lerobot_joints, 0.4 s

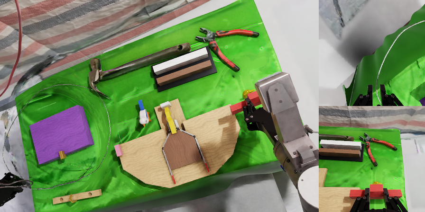R joints 14 54 -77 -104 65 -5 -50, 346 -211 125, 70 3 -71, 5 -100 0, 26. L joints -31 46 62 -42 -127 38 36, 339 485 12, 0 0 -100, 74 -68 0, 14. Camera 278 -105 713, 21 16 -96, -29 -93 -22
{"right_j1.pos": 13.8, "right_j2.pos": 53.6, "right_j3.pos": -76.7, "right_j4.pos": -103.5, "right_j5.pos": 65.4, "right_j6.pos": -4.6, "right_j7.pos": -49.5, "right_grip.pos": 37, "left_j1.pos": -31.0, "left_j2.pos": 45.6, "left_j3.pos": 62.5, "left_j4.pos": -41.8, "left_j5.pos": -126.6, "left_j6.pos": 37.5, "left_j7.pos": 36.1, "left_grip.pos": 20}

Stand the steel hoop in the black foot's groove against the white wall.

{"right_j1.pos": 13.8, "right_j2.pos": 53.6, "right_j3.pos": -76.7, "right_j4.pos": -103.5, "right_j5.pos": 65.4, "right_j6.pos": -4.6, "right_j7.pos": -49.5, "right_grip.pos": 0, "left_j1.pos": -31.7, "left_j2.pos": 43.1, "left_j3.pos": 63.4, "left_j4.pos": -37.4, "left_j5.pos": -124.7, "left_j6.pos": 38.1, "left_j7.pos": 33.4, "left_grip.pos": 21}
